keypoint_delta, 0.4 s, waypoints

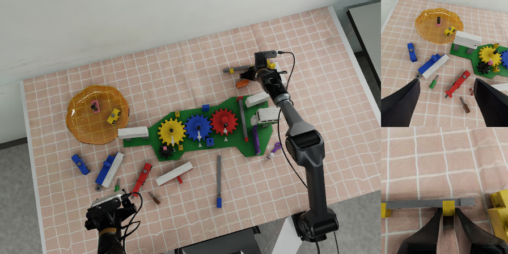R 261 1167 553, -8 83 55, 99 0 13, 15. L -232 930 26, -17 70 69, 94 -10 34, 74. Camera 1180, 0 97 26, 100 0 0

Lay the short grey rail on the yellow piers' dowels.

R465430464498501495468504492 L527456521464502490535460548
